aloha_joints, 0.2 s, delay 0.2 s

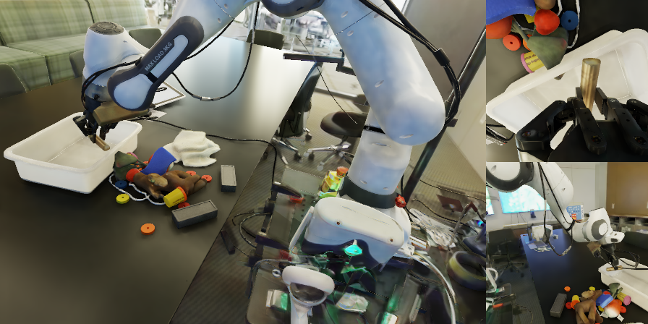R joints -3 44 5 -93 -24 153 42, 763 15 157, 31 -12 -94, 38 92 1, 21. Camera 182 641 604, 17 -83 -52, -95 -28 14
[-0.049, 0.767, 0.091, -1.619, -0.425, 2.671, 0.739, 0.26]

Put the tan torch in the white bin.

[-0.131, 0.954, 0.155, -1.303, -0.355, 2.547, 0.553, 0.00]
